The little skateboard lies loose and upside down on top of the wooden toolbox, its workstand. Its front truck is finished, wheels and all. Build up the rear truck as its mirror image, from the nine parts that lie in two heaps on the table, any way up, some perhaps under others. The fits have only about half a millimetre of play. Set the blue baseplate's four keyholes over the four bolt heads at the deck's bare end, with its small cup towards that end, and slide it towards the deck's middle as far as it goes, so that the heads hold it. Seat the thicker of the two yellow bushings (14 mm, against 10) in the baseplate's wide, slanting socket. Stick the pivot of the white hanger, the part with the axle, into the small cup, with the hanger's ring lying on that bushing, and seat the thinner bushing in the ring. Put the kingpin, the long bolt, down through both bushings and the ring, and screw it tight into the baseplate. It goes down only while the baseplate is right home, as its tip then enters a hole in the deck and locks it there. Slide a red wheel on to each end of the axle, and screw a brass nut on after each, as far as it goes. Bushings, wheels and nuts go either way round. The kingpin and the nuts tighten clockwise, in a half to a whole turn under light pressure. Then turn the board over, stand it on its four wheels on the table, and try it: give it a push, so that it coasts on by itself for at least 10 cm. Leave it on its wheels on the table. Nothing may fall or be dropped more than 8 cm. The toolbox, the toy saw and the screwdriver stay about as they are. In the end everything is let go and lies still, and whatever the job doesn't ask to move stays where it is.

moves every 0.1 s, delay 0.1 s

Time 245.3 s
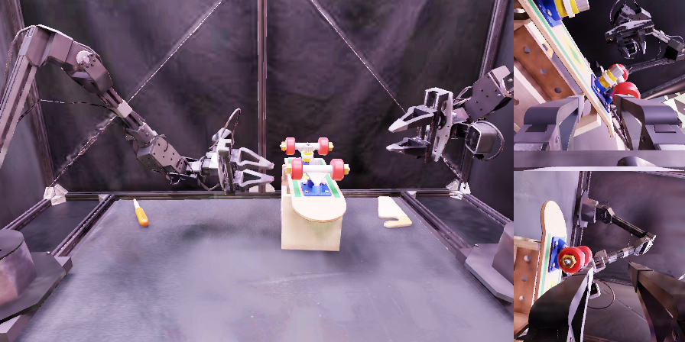C520 R564538405413523457490405470039 L510561423600500490504592540035

R522463485551463496513 L514519532467495505500
R522462486552464496500 L510513526480495503500
R522461487553465494500 L503510522491495502500
R521461488554467493500 L499508520497495501500
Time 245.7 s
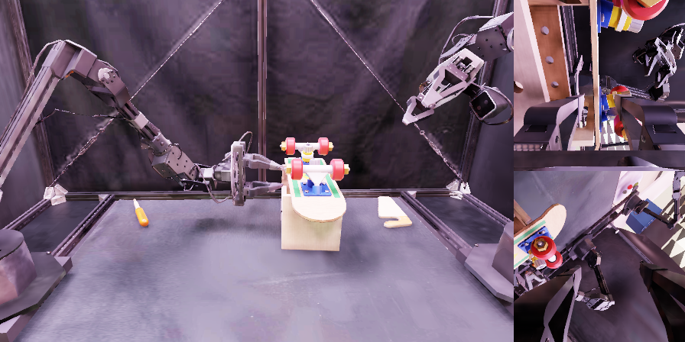C520 R571527401433552447510435424057 L516565428600501490500600502035

R520463490555470492500 L496507521499495501500
R519465491555473491500 L496507520499495501500
R516470494552479490500 L496507520499495501500
R513475497549483491500 L495508519499495501500
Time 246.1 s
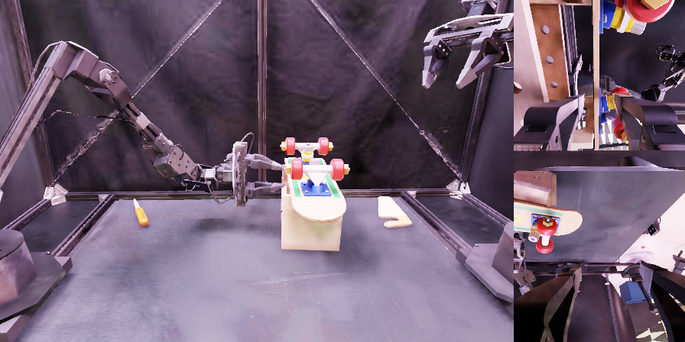C520 R579513397457587477541497409057 L517566429600501490499600500035

R508484501539488493500 L495505517500496501500
R505491503532491494500 L496503514500497500500
R502497505521496496500 L498502507
R500500504514497497500 L499500502
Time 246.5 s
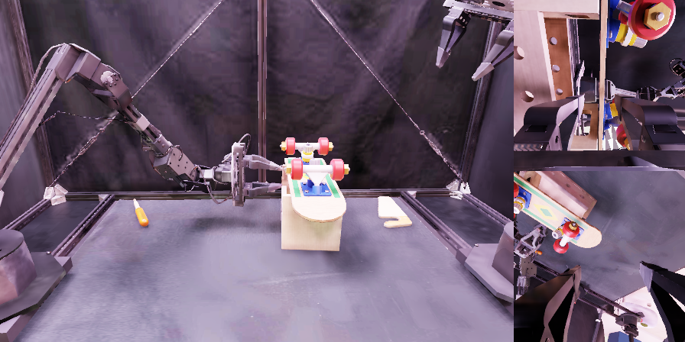C520 R582507396464592512554531422057 L516567433600501494499600499035

R500503505507499498500
R500503504504498498500
R499503503
R499503502
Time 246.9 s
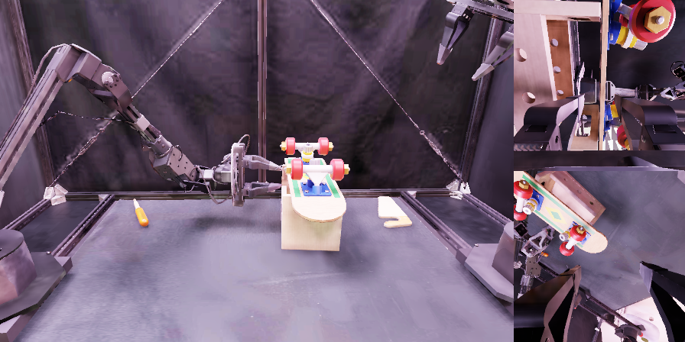C520 R583507397465592520554537425057 L515567433600501494499600499035

R498503501
R499502501
R499502501
R499502501
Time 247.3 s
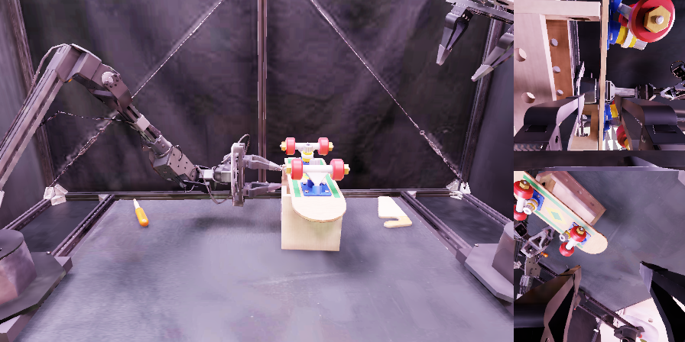C520 R583508397465592520555537425057 L515567433600501494499600499035

hold
hold
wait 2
L502498499501499500500
L506497497
